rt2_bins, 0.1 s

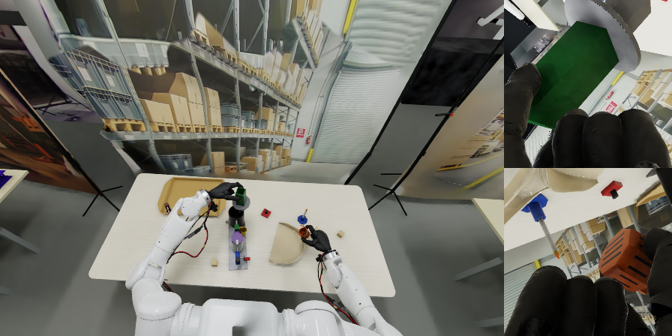R 448 -308 162, 38 89 -26, -92 32 -23, 45, tips 4 -108 208, 9 -167 202, -3 -123 128, 10 -123 116, 29 -121 107. L 536 38 356, -20 -97 -17, 98 -20 0, 39, tips -9 119 223, -8 166 206, -14 122 126, 0 125 114, 14 123 106. Camera -74 -20 1255, 66 1 -75, 5 -100 3

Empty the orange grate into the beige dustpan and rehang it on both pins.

0 129 128 126 116 128 137 149 128 128 128 128 128 128 128 128 128 128 128 128 128 128 128 128 128 128 128 128 128 169 128 128 128 128 128 128 128 128 128 128 128 128 128 128 128
